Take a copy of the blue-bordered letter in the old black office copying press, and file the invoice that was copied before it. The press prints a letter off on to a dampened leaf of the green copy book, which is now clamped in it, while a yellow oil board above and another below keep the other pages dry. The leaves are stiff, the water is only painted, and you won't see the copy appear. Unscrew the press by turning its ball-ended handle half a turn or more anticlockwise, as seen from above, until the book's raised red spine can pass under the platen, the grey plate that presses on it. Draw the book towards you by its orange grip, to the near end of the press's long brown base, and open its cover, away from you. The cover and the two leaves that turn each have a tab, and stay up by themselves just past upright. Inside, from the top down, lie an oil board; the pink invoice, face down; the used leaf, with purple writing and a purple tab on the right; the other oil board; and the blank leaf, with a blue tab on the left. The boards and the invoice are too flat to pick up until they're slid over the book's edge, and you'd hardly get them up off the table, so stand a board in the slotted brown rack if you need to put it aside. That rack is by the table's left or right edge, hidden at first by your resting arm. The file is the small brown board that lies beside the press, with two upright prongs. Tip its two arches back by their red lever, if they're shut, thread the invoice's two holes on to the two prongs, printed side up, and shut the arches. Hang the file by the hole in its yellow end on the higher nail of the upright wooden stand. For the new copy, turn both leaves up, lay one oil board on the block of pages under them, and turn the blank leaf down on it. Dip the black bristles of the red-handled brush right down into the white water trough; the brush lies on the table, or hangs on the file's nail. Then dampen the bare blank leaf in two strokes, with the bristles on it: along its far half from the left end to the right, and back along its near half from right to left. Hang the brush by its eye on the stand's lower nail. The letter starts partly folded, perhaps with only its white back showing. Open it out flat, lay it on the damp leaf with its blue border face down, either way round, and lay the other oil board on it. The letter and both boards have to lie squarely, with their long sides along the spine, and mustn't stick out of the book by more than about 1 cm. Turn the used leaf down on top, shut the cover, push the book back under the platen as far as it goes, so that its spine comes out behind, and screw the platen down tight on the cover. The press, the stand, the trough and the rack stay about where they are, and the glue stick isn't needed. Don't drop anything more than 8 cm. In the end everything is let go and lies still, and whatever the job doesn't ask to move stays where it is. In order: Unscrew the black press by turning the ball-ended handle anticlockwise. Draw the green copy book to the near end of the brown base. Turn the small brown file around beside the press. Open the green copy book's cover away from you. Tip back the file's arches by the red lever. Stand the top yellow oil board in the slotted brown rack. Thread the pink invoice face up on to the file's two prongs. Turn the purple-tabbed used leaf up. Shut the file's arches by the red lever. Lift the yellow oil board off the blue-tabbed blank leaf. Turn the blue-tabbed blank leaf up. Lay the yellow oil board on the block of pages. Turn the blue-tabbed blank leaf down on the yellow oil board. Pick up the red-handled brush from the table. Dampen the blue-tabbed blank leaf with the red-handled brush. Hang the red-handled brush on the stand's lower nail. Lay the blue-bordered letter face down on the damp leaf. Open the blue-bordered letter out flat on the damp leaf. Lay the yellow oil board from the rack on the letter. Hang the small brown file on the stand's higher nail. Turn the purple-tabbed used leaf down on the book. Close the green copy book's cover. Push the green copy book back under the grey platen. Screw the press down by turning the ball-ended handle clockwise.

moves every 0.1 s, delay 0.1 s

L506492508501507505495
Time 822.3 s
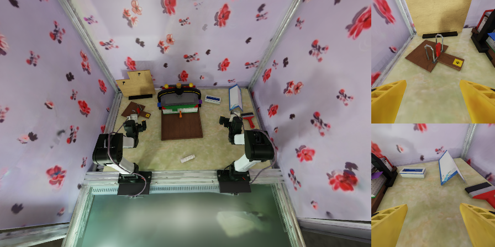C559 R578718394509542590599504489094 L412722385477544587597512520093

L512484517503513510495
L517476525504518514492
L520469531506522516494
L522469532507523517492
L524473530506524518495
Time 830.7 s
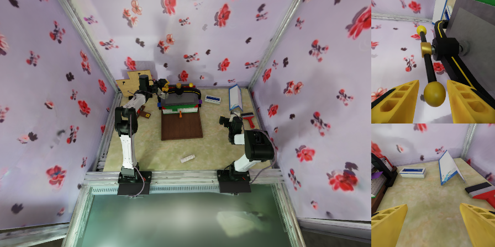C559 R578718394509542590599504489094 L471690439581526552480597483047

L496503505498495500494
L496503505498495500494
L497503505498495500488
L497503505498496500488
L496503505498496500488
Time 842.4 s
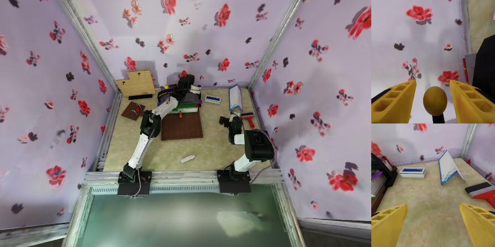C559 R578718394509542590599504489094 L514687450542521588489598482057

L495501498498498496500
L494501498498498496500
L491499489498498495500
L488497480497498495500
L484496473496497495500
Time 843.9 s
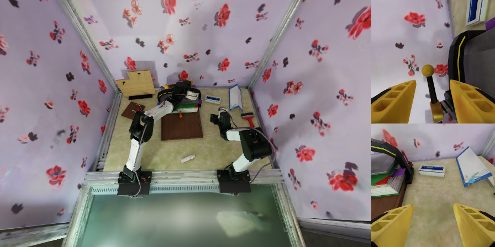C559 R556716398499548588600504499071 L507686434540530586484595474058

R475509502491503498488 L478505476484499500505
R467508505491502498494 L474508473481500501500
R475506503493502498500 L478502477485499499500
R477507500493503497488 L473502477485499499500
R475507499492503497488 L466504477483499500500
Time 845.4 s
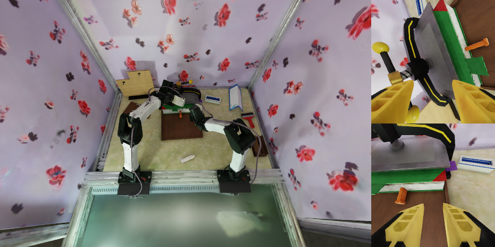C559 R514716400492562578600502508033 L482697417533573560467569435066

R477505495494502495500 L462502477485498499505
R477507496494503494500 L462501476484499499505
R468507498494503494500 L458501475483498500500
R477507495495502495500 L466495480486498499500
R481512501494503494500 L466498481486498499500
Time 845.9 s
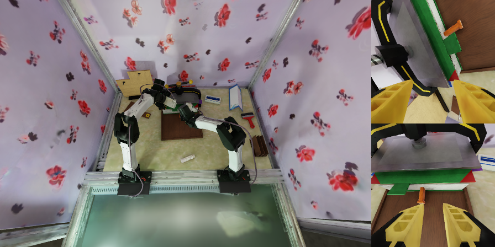C559 R498716400490565575599503511033 L467702413528583547464555425071

R483518509493504493500 L464504480483498499500
R476521516493504493500 L457512479480498500500
R488519509494504493500 L465514481482497499500
R499514499495503493500 L467524480480497500500
R507509497497503494500 L467529479478498500500
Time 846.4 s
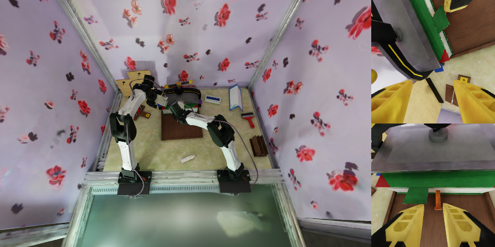C559 R487720404491570571599501511032 L453700412525589539463546419071

R508506498498503495500 L462529481477497500500
R506504500499503496500 L469523482481496499500
R506504500499503496500 L468525479480496499500
R506503500499503496500 L470527478478497499500
R506503500499503496500 L469530480477497499500
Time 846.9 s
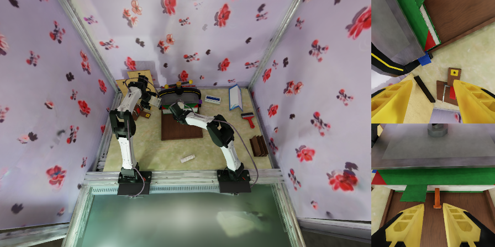C559 R487721403493571570599500511032 L442707411521594526461533414071

R506503500499503496500 L473528479479497498500
R506503500499503496500 L478527475480496498500
R505503501500503496500 L484522475481497497500
R505503501500503496500 L488520478483497497500
R505504501500503496500 L488520478483496497500
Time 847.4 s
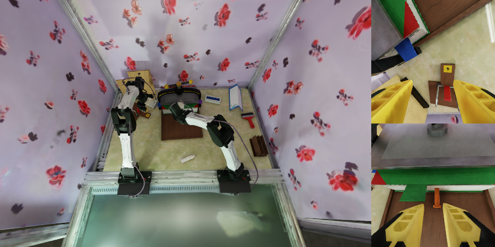C559 R488721403493572570599500510032 L433716411519597513460520411071

R505504501500503496500 L488519476483495497500
R505503501500503496500 L490516477485495497500
R505504501500503496500 L491513478486495498500
R505503501500503496500 L491512478486495498500
R505504501500503496500 L491513479486494498500
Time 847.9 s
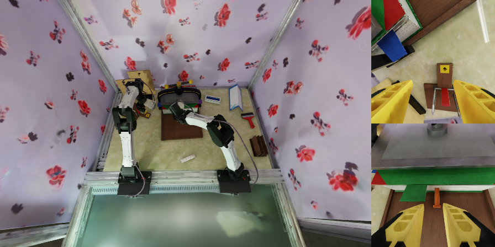C559 R488721403493571570599500510032 L430720411519598507458514410071

R505504501500503496500 L490514478485494498500
R505504501500503496500 L490512478486494498500
R505504501500503496500 L492509478487494498500
R505504500500502496500 L494506477488494498500
R505504500499502496500 L495505478489494498500
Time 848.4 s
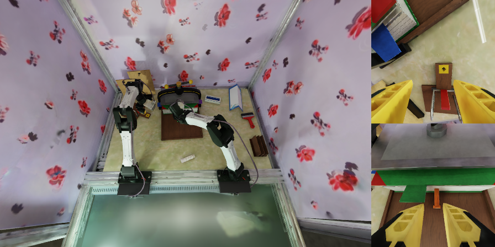C559 R488721403494571570600500509032 L429723411519598504458512410071

R504504499499501497500 L495505479489494498500
R503503499 L494505479489494498500
R503503499 L494505479489494498500
R503503499 L495505479489494498500
R503503499 L495505479489494498500
R503503499 L495505478489494498500
R502503499 L495505478489494498500
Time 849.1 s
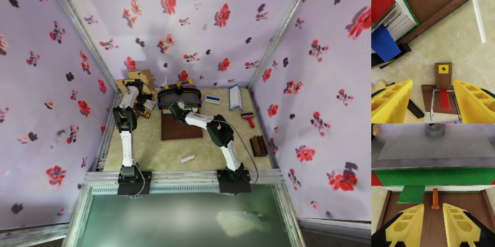C559 R488721403495571570600498509032 L429723411519598504458511410071

R501503499 L495505479489494498500
R501502499 L495505479489494498500
L495505479489494498500
L495505479489494498500
L494505479489494498500
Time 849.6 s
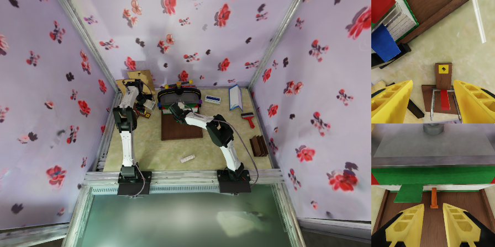C559 R489722403497572570600497508032 L429723410519598503458511410071

L495505480490494498500
L498505483491495498500
L501505485492496498500
L502505485492496498500
L502505486493496498500
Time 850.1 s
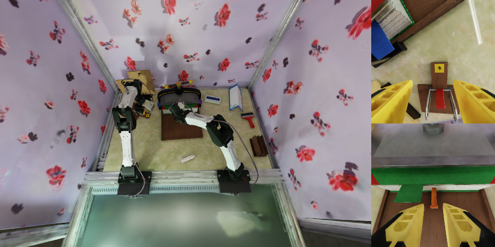C559 R489722403497572570600497508032 L427723409519598501459509409071

L502504487493496498500
L502504487493496498500
L501505487493496498500
L502505487493496498500
L502505487493496498500
L501505487493496498500
R499504510501499502500 L503519483490493498500
R498509520502497503500 L504534479487491499500
R498509520502497503500 L504533480488491499500
R495510522502497504500 L504533487491493499500
R493509523502497505500 L504530494495494499500
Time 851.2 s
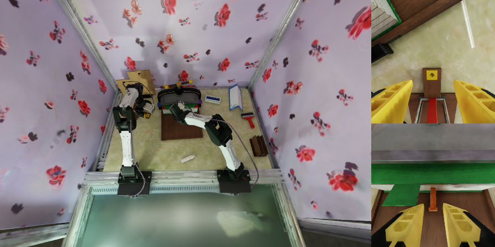C559 R490726405498572569600495508032 L428729404519598493463500407071

R490509525503497505500 L505533495495495499500
R491513525503496505500 L505536495495495499500
R492508519502496505500 L505528495495496499500
R493500516503496505500 L504519495496496499500
R491492513503496506468 L504510495497496499460
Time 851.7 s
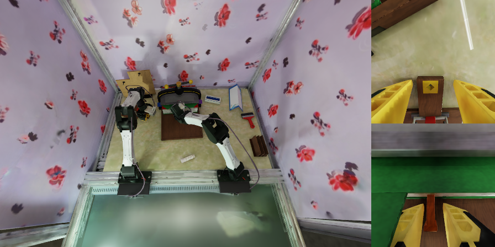C559 R490733410499573569600494508032 L427738404519598491465498406071

R490490511503497506468 L503506494497496499460
R494490512504498505485 L504506493497497499460
R494490512504498505484 L503506493497497499460
R494490512504498505484 L504506493497497499460
R494490512504498505490 L503506492497497499460
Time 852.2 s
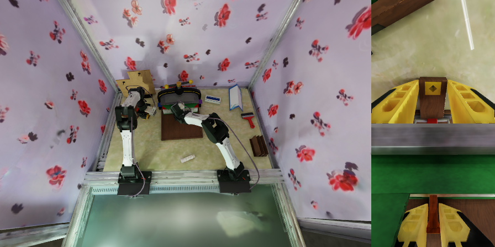C559 R489733410497573568599495509017 L428739404519598491466498406046

R494490512504498505490 L501500497499499499490
R494490512504498505490 L499495502501501498490
R494498499499496503490 L500495502
R494505485495495501490 L502495502
R494513473492493499490 L502496500
R495513474492494499490 L502497499
R499510466493496499490 L502498498
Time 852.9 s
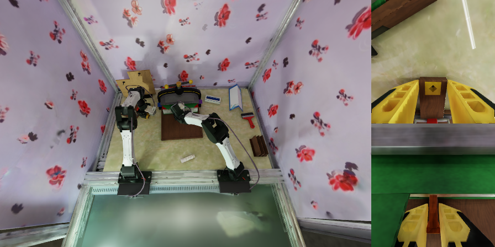C559 R489733410497573568599495509017 L428738405520598492464500407046

R501507456494497498490 L501498498
R502507447494497499490 L501498498
R501507441493497499490 L502498498
R502507438493497499490 L501498498
R503506436494497499490 L501498498
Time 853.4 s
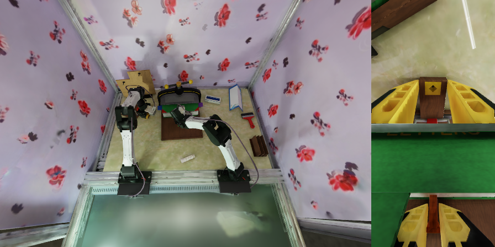C559 R490733400496572570599496510017 L428738405520598492464500407046

R503506445494497499490 L502498498
R503506445494497499490 L501498498
R504505443494497499490 L501498498
R506505443494497499490 L502498498
R509506440492498497490 L502498498
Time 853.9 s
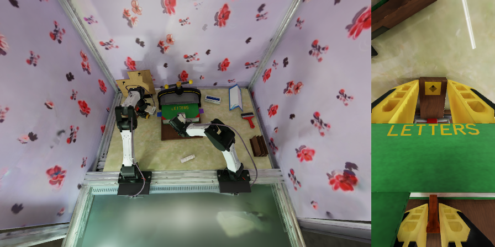C559 R491733385495571570599496510017 L428738405520598492464500407046

R512507439492498496490 L501498498
R515508438491498495490 L501498498
R516507437491498495490 L501498498
R516506438492498495490 L501498498
R516506444493498495490 L502498498
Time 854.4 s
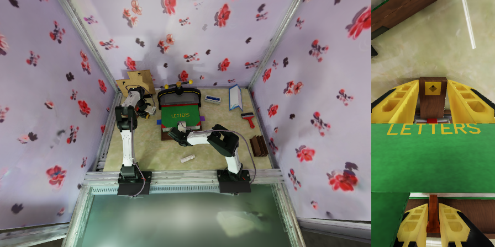C559 R492733368495572569599497510017 L428738405520598492464500407046

R516505449493498495490 L502498498
R515505457493498495490 L502498498
R515504463494498495490 L501498498
R515504470494498496490 L502498498
R514504476494498496490 L502498498
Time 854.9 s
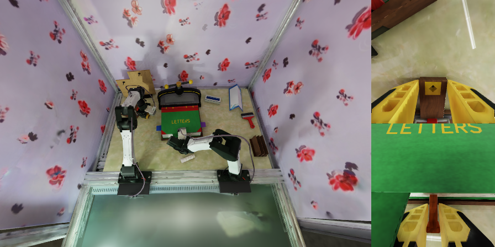C559 R492733357495573569599496510017 L428738405520598492464500407046

R514504480494498495490 L501498498
R514504480494498495490 L501498498
R510499489496499497490 L502498498
R507496497499500499490 L502498498
R505493503500501500490 L501498498
R502491507502501501490 L501498498
R501489510503501501490 L501498498
R500488511503501502490 L502498498
R498487514504502502490 L501498498
R498487514504502502490 L501498498
R498487514504501502490 L501498498
R498487513504501502490 L501498498
R499488511503502502490 L501498498
R500489508503502501490 L501498498
R500490505502502501490 L501498498
R501491503 L501498498
R501491504 L501498498
R501491504 L500498498
R501491504 L500499498
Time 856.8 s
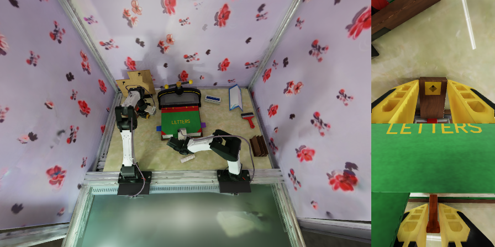C559 R492733357495573569599497510017 L428738405521598492464500407046

R501491504
R501491504
R501491504
R501491504
R501491504
R501492504
R501493504
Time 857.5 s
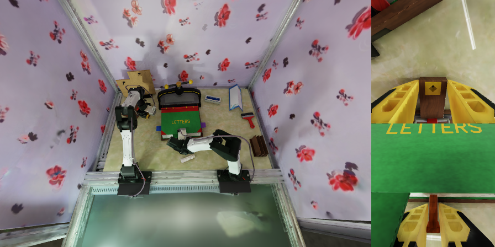C559 R492733357496573568599497510017 L428738405521598492464500407046

R501493504
R501493504
R500493501502501500540 L499495500500491500490
R499493499502501500540 L499491501501482500490
R498494498502501500533 L497487502501475500490
R499500496500500500506 L496482504503472500490
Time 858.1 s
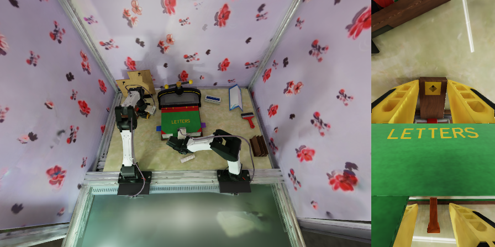C559 R492731358497571570600496508056 L428738405522597492472498404046

R501492494504498500500 L495477507505470499490
R501481494509496501500 L493475510507469500490
R501471494514496501500 L490477514509470502490
R501470493516496501500 L488480516510471505490
R501472495516496499500 L487483517510471505490
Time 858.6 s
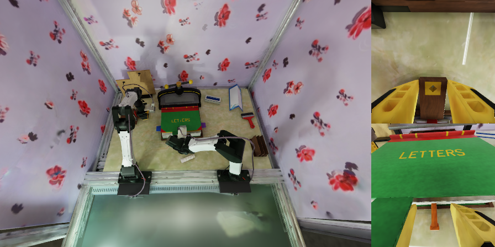C559 R492723359496564577600499506060 L427736403523597495505494400046

R502474498515497498500 L486485518510471505490
R501472504514498500500 L485485518510473505490
R499469509512499501500 L484485518510475506490
R497473511510499502500 L485484518510479506490
R496473513509498501500 L483483518510477506490
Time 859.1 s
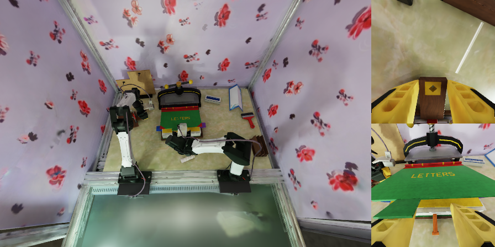C559 R492706361496546589600500505060 L424736404522598502540493409046

R495470516508498501500 L481484518510475506490
R495464522509497502500 L479484518510475506490
R494461526510497502500 L479484518510476506490
R493464525510496501500 L480483518510479506490
R488469529510494500500 L480483518510478507490
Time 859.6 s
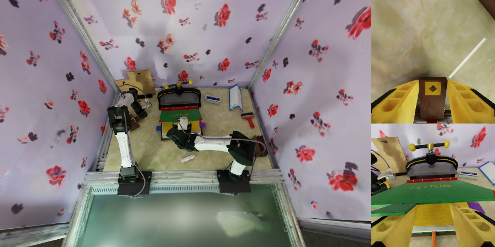C559 R493694370497535593600499503060 L420737406519598508565493424046

R483472531510492499500 L478483518510477507490
R482479525508492499500 L481483517510481507490
R480480525507491500500 L479484520510482507490
R479483526506491499500 L478484523511482507490
R478485529505490499500 L478484525511482507490
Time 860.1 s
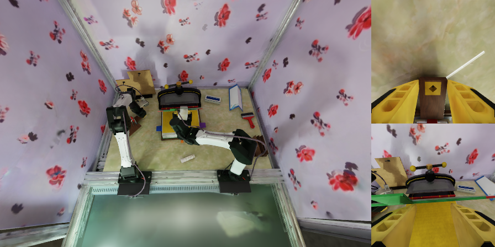C559 R494680381500523597600499501060 L416737408515598511581494442046

R478490534502490497500 L475485526511480507490
R478496538498489495500 L473485526510478507490
R477503533496488494500 L475486525510481507490
R477510533495488493500 L475490522509481507490
R475517534494487492500 L475494518507481506490
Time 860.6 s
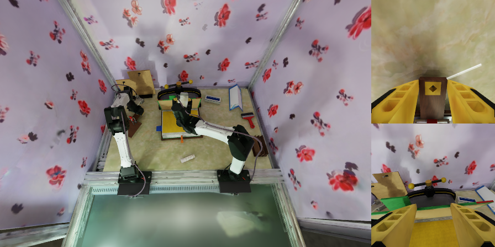C559 R494667396502517598600501498060 L410735411510598516593497463046

R474520535494487493500 L476496517506481506490
R474523538494487493500 L474497516505480506490
R473524539494487494500 L473499513503480506490
R473526538495487494500 L475503510501481506490
R473530539495487494500 L474505509500480506490
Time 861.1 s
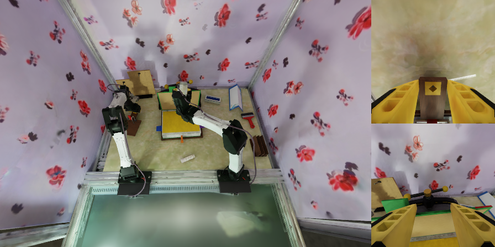C559 R494664412503518598600499497060 L404733414505598519599498486046

R473533541495487494500 L474505508500480506490
R472534540494487495500 L474504509501481506490
R473533525494487495500 L470504509501479506490
R474532511494487495500 L467505511501476506490
R475528490495488496500 L473505509501482506490
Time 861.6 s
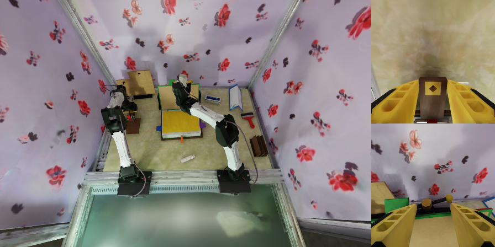C559 R493665426503519598600497497060 L396734416500598518599498510046

R475524480496488498500 L481505506501489506490
R477522475496489498500 L490504503500495505490
R477516471497489499500 L493503505501497505490
R479509474498491500500 L493502505501499506490
R484504477499492501500 L493502506501499506490
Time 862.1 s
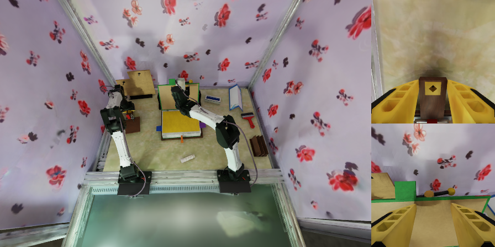C559 R490670421500522597600494501060 L392735416498598517597498522046

R487503481500494502500 L493502506501500506490
R489507483499494501500 L493502506501500506490
R488509486499494501500 L496505507502501505490
R487511489499494501500 L498507507502501504490
R486510490499494501500 L500509508502502504490
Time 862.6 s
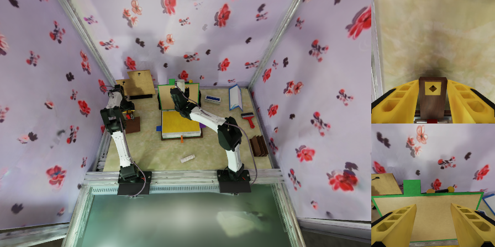C559 R490668417500522598600495501060 L392735416497598517597498523046

R486510491499494501500 L500509508502502504490
R486510491499493501500 L499509508502502504490
R486510492499493501500 L498509507502501504490
R487510492499493501500 L498509507502501504490
R487510492499493501500 L499509508502502504490
R487510492499493501500 L499509508502502504490
R487509492499493501500 L498509508502501504490
R487509492499493501500 L498508508502501504490
